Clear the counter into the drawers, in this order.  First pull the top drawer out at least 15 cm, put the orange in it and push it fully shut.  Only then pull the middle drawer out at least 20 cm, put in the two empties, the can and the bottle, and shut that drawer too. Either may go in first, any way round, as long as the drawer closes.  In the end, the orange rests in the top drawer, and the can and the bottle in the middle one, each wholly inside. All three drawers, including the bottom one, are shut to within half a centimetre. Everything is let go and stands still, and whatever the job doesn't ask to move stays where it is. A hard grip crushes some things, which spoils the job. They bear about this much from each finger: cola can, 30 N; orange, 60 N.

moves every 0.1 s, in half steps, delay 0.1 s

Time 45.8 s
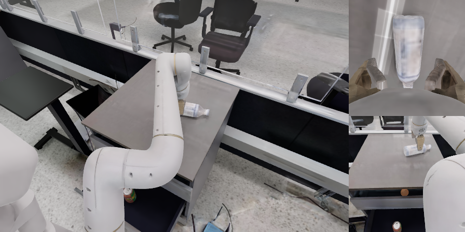C549 R513661413517596524479527406097e470619311

R497504504
hold
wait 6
R505526507
R508550512
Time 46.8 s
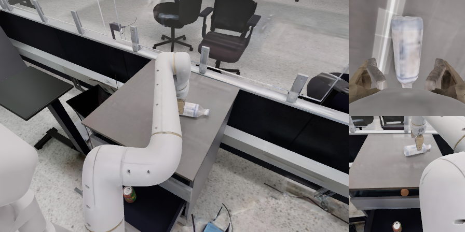C549 R513663415517596524480527406097e470619312

R510556510
R513548509
R511542506
R509540506
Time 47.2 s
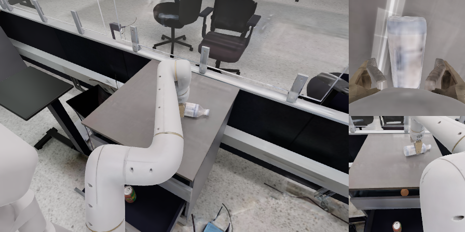C549 R515673417517596524480527406097e471621313

R509528504500500500496
R508520502
R506510499500500500460e494494501
R504504499500500500460e492494500
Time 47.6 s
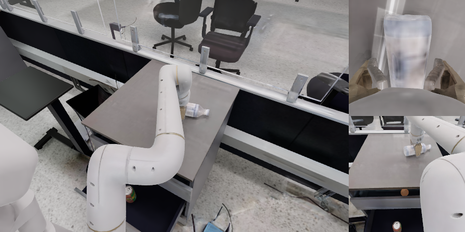C549 R516678418517596523480526406071e471621314

R498496502500500498460
R498494502502500498473
R500470500502500500474
R500450498500500500475
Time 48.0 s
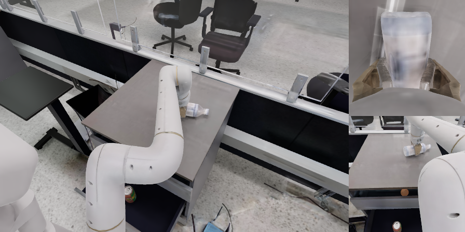C549 R516676418516596523480526406060e470621315

R500440500502502498475
R495444503
R498462502
R499486504
